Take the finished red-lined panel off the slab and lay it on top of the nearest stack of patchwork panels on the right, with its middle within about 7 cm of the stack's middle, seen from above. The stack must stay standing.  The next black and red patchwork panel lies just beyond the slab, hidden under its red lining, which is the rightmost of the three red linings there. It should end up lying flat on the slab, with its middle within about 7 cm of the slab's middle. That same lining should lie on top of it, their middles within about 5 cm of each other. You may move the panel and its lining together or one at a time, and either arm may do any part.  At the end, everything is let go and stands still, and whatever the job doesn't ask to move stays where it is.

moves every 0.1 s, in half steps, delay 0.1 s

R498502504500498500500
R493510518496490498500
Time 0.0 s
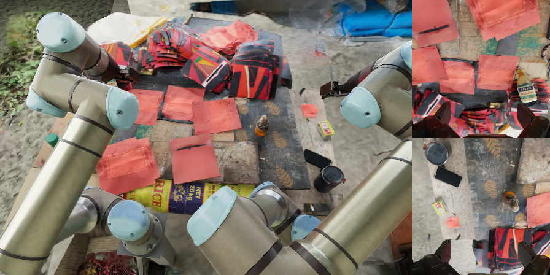C555 R611636380504587549401499510088 L437634395502586551400500505088

R486520537494478498500
R476534559490466495500
R461548578488456493500
R440566597485446491500
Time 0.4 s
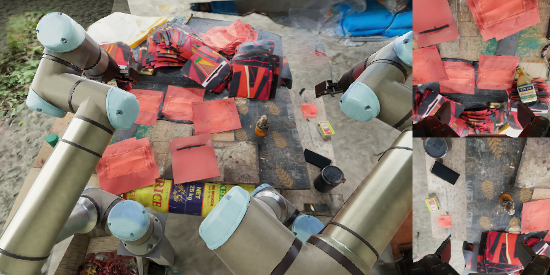C555 R609639386500588547400500499088 L437634395502586551400500505088

R417582609483438489500
R393598616483432489500
R363616618483426487500
R333634612483422485500
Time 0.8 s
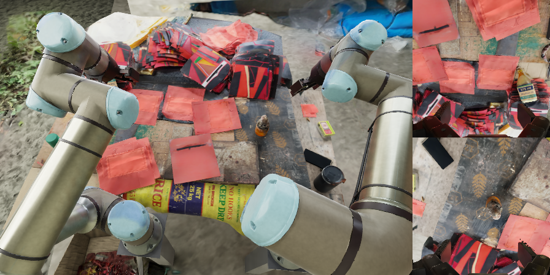C555 R592656408489594534410505457088 L437634395502586551400500505088

R306650597483418483500
R283664573483418481500
R269672548485418481500
R262676520487420481500
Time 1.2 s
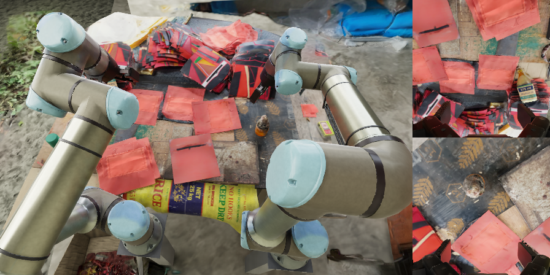C555 R556683424487598516444506418088 L437634395502586551400500505088

R268676490489424483500
R280670465491428483500
R301660448491434483500
R329640438493442486500
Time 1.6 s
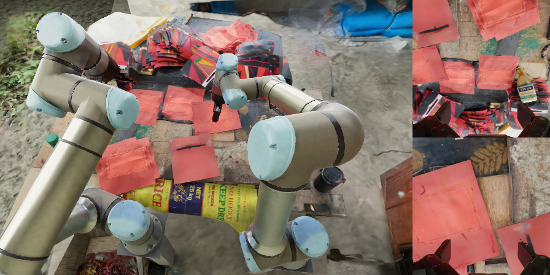C555 R514715423493600504489504401088 L437634395502586551400500505088

R363618438495454488500
R401588446496466492500
R440554466498480494500
R475524486500492498500
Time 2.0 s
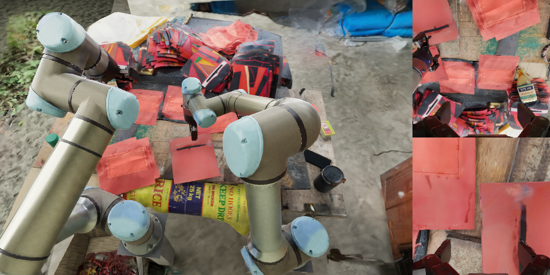C555 R491735412499600500517500401088 L437634395502586551400500505088

R494506498
hold
hold
hold
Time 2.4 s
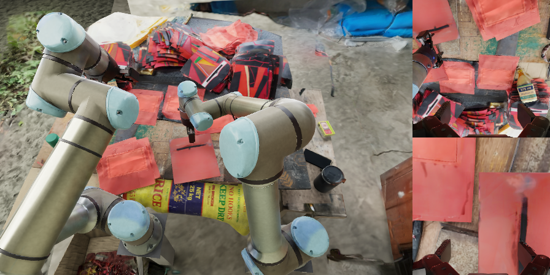C555 R489737411500600500519500402088 L437634395502586551400500505088

hold
R500502500500500500460
R500504502500500500460
R500506502500500500460
R500508502500500500465
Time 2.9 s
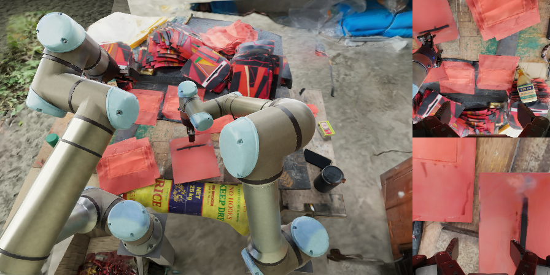C555 R489737411500600500519500402070 L437634395502586551400500505088

R500504502500500500480
R500506500498500500490
R500506500
R500506502
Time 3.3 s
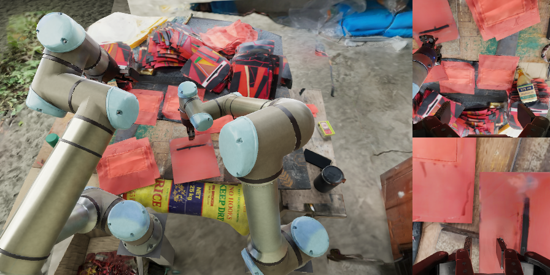C555 R489738411500600500519500402035 L437634395502586551400500505088

R500506502
R500504502
R500504502
R500506500
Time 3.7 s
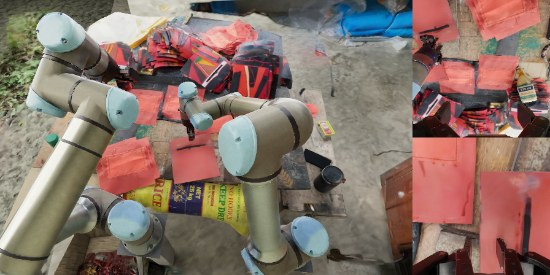C555 R489739412500600499518500402035 L437634395502586551400500505088

R500506500
R500508500
R500506500
R500508500
R500500500
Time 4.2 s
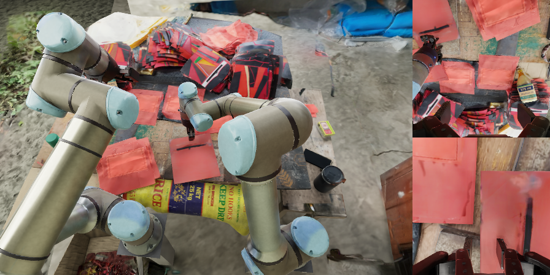C555 R489739412499600500518500402035 L437634395502586551400500505088

hold
R500498498
hold
R500492500
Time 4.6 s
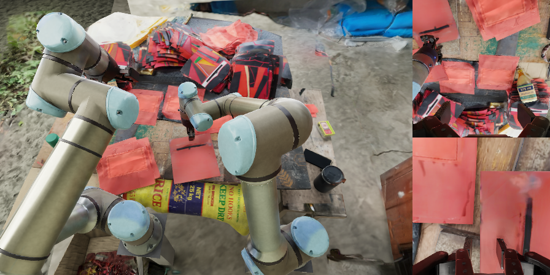C555 R489739412500600499518500402035 L437634395502586551400500505088

R500486500
R500486502502500500464
R500492502502500500464
R500498502500500500466
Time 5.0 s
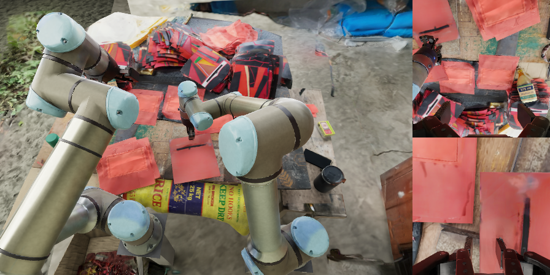C555 R489738412500600500518500402026 L437634395502586551400500505088

R500498500500500500482
R498498500500500500492
R500500500500500500492
R500498500500500500492
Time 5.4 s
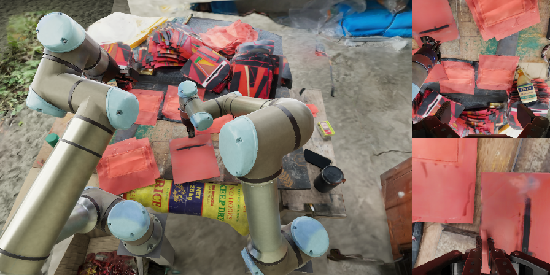C555 R489738412500600500518500402009 L437634395502586551400500505088

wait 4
R500470500500502500492
R500440500500506500492
R500398500500508500492
R500382500500508500492
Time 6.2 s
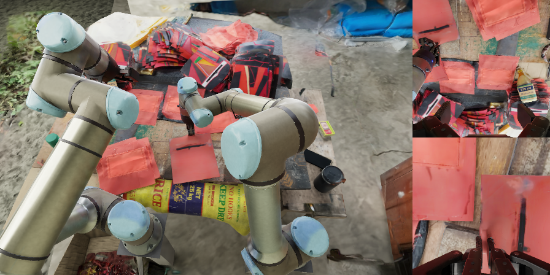C555 R489733412500600500517500401008 L437634395502586551400500505088

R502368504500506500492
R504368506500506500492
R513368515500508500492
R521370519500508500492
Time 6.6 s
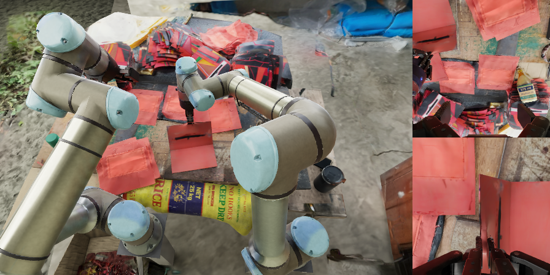C555 R489707412500600499512500401008 L437634395502586551400500505088

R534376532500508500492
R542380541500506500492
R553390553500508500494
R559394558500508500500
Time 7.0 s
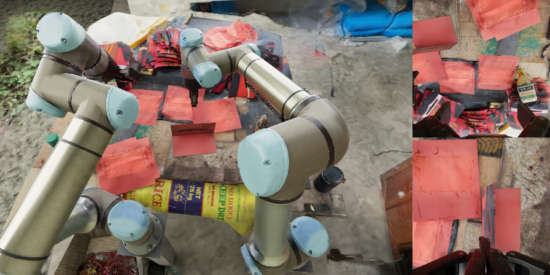C555 R495685418500600499508500400000 L437634395502586551400500505088

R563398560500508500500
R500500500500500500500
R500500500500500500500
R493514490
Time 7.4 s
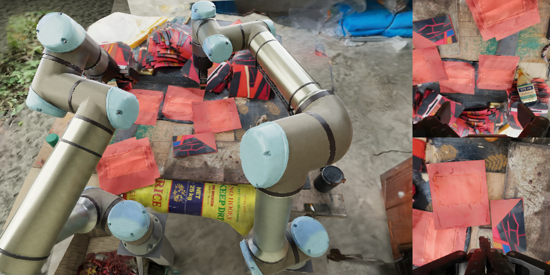C555 R502674425500600500505500400000 L437634395502586551400500505088

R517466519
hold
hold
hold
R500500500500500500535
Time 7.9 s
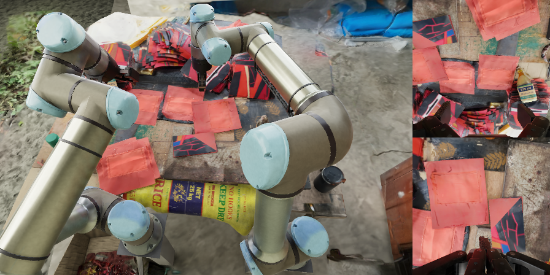C555 R502672425500600500505500400000 L437634395502586551400500505088

R500498500500500500535
R500496500500500500533
R500496500500500500521
R500498500500500500508
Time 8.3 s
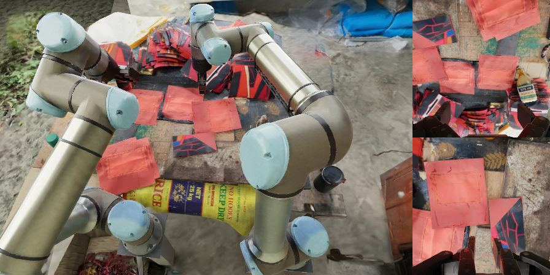C555 R502672425500600500505500400031 L437634395502586551400500505088

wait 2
R498510496
R491540489
R481582475500496500500
R472620458500494500500
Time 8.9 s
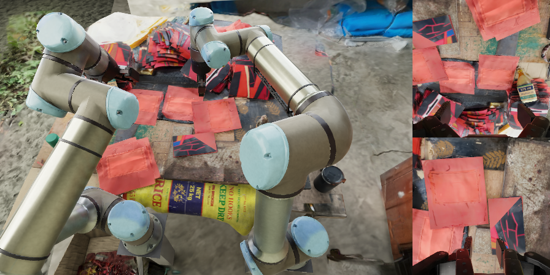C555 R501677424500600500505500400035 L437634395502586551400500505088

R472648438500492500500
R475662418500492500500
R482668401500492500500
R491660389500492500500
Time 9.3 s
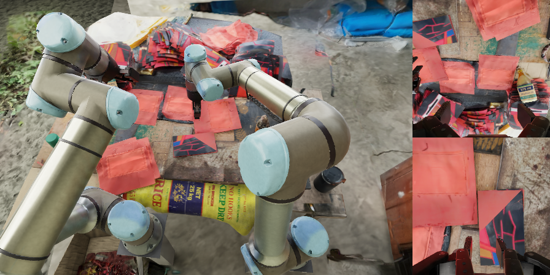C555 R497704412500600499510499400035 L437634395502586551400500505088

R499642388502494500500
R506618394502494500500
R507588412
R507554442500496500500
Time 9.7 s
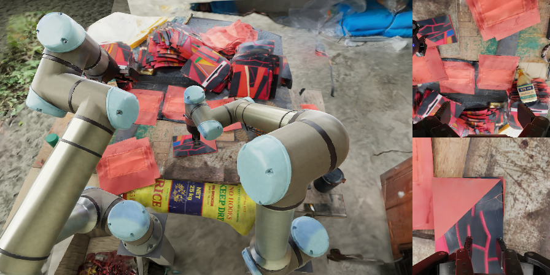C555 R496729392500600500514500401035 L437634395502586551400500505088

R504520474
R502502494
hold
hold
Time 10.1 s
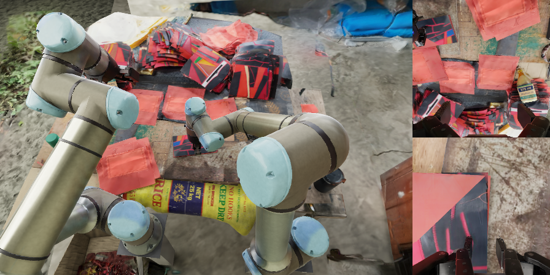C555 R497734387500600500515500401035 L437634395502586551400500505088

hold
R500502500
R500504500
R500506500
R500508500
R500508500
R500508500
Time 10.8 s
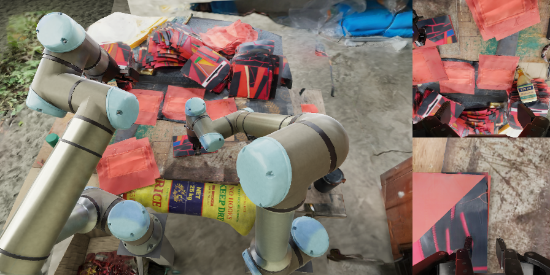C555 R497734387500600500515500401035 L437634395502586551400500505088

R500508500
R500508500
R500508500
R500508500
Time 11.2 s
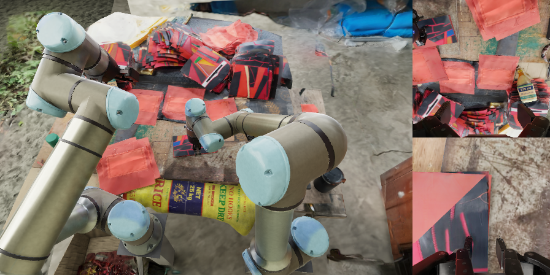C555 R497735387500600500515500401035 L437634395502586551400500505088

R500508500
R500508500
R500508500
R500508500
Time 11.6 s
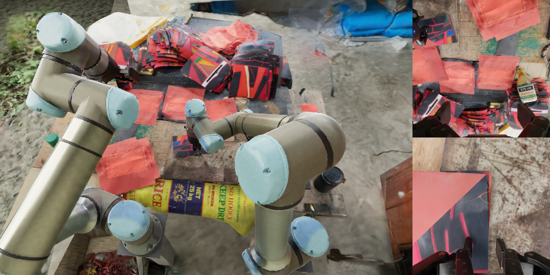C555 R497736387500600500515500401035 L437634395502586551400500505088

R500508498
R500508498
R500508498
R500508500
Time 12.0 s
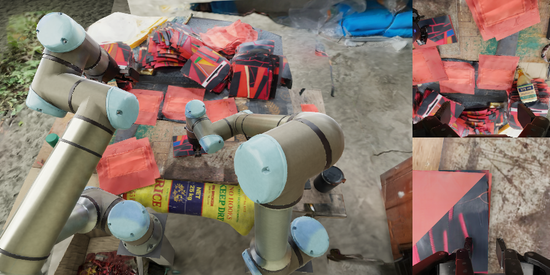C555 R497737387500600500515500401035 L437634395502586551400500505088

R500508500
R500500500
R500500500
R500498500
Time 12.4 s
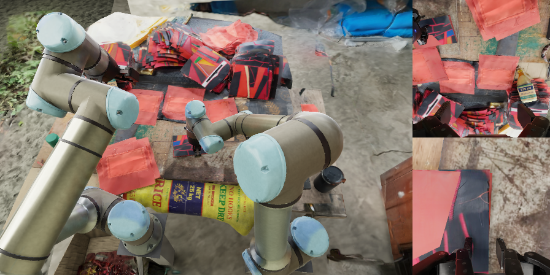C555 R497738387500600500515500401035 L437634395502586551400500505088

hold
R500494500
R500488500
R500488500500500500465
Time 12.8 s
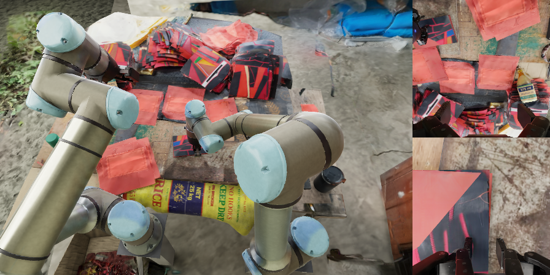C555 R497737387500600500515500401035 L437634395502586551400500505088

R500494502502500500465
R500498500500500500467
R500498500500500500483
R500498500500500500491
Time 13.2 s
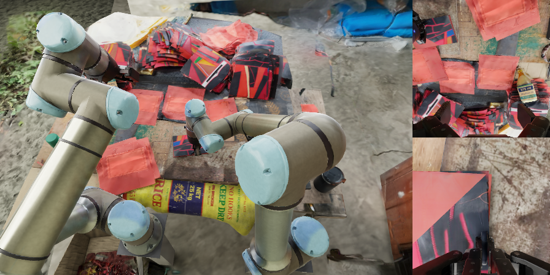C555 R497736387500600500515500401009 L437634395502586551400500505088

R500498502502500500491
R500500502500500500491
hold
hold
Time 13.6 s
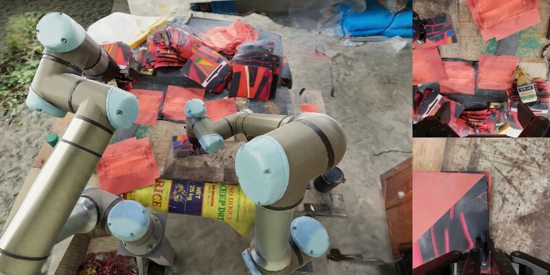C555 R497736387500600500515500401009 L437634395502586551400500505088

hold
hold
R500482502500502500491
R500460502500506500491
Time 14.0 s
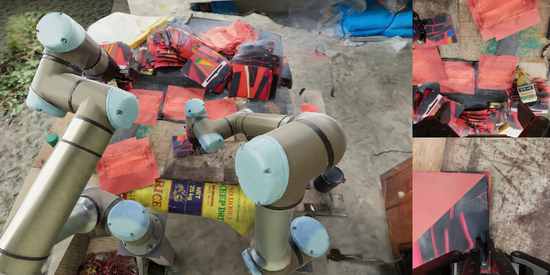C555 R497736387500600500515500401009 L437634395502586551400500505088

R497422510500508500491
R497402516502508500491
R496384530502506500491
R496382538500508500491
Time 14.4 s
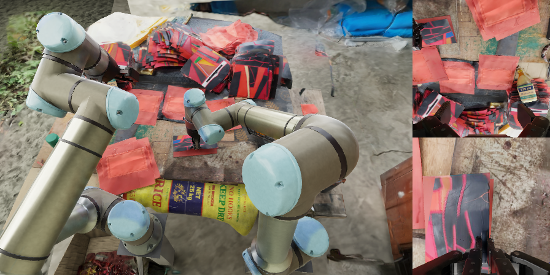C555 R496722389500600500511500401009 L437634395502586551400500505088

R493378548500508500491
R491380550500508502491
R491380550502506502491
R493380548500508500491
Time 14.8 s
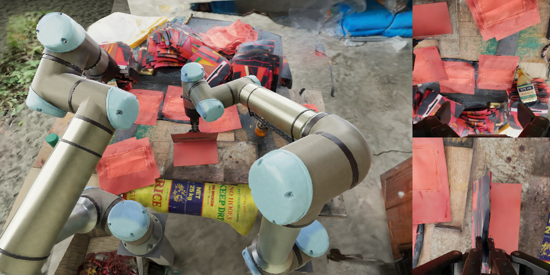C555 R495704396500600500507500400009 L437634395502586551400500505088

R493378544500508500491
R495380544500508500491
R494388540500506500491
R494392540500508500491
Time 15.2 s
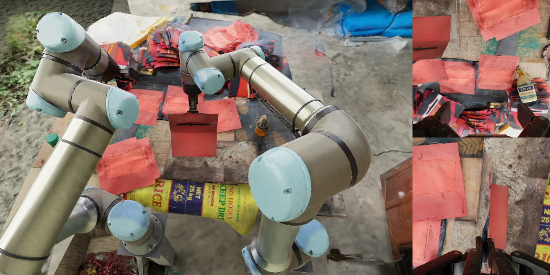C555 R494679406499600500502500400009 L437634395502586551400500505088

R494408534500508500491
R496420530500508500491
R497456516
R500480508
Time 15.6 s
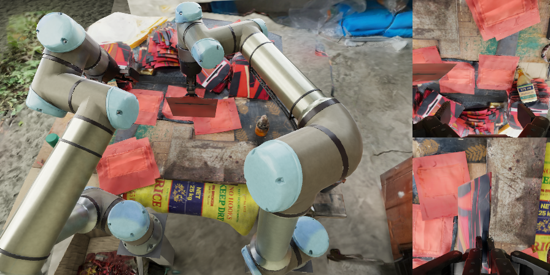C555 R493663412500600500497500400009 L437634395502586551400500505088

hold
hold
hold
hold
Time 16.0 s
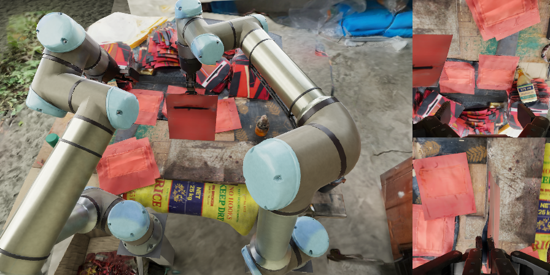C555 R493662412500600500497500400009 L437634395502586551400500505088

hold
hold
hold
hold
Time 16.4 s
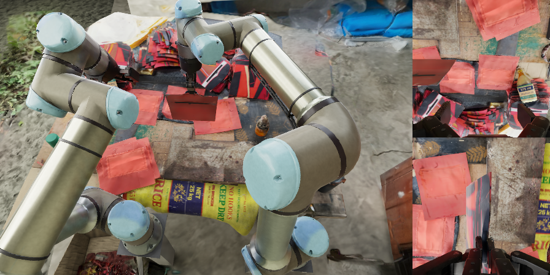C555 R493662412500600500497500400009 L437634395502586551400500505088

hold
hold
hold
hold
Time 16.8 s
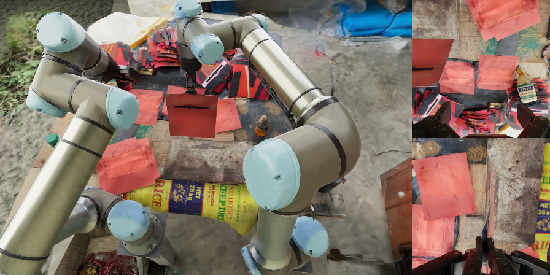C555 R493662412500600500497500400009 L437634395502586551400500505088

hold
hold
hold
hold
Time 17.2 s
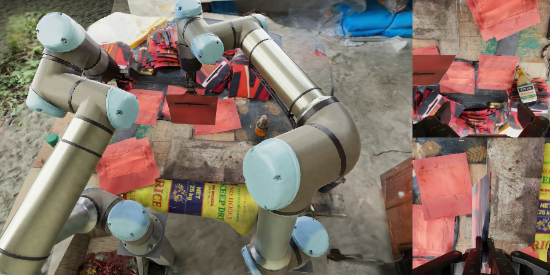C555 R493662412500600500497500400009 L437634395502586551400500505088

hold
hold
hold
hold
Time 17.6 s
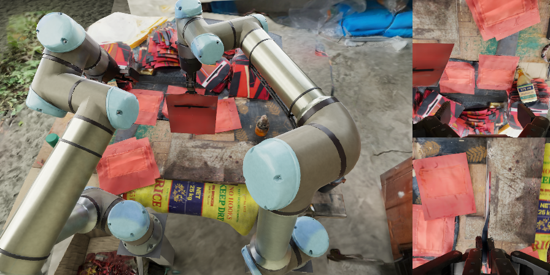C555 R493662412500600500497500400009 L437634395502586551400500505088

hold
hold
hold
hold
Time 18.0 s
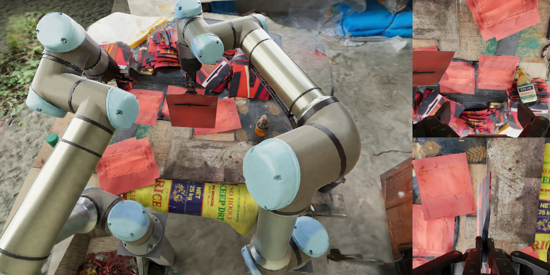C555 R493662412500600500497500400009 L437634395502586551400500505088

hold
hold
hold
hold
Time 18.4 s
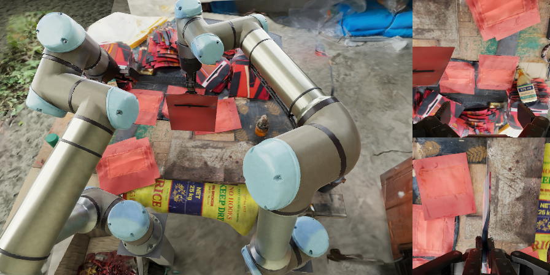C555 R493662412500600500497500400009 L437634395502586551400500505088

hold
hold
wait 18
R512500529502500500491
R548504605508502502491
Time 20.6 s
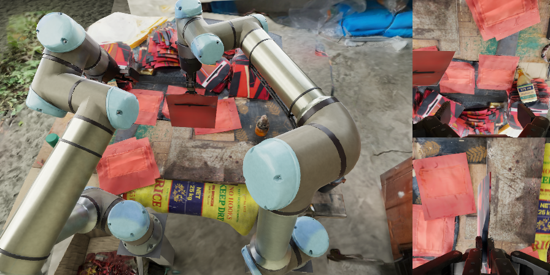C555 R493662412500600500497500400009 L437634395502586551400500505088

R610510709518504505491
R683516789526506506491
R640512703518504503491
R682516707520506501491
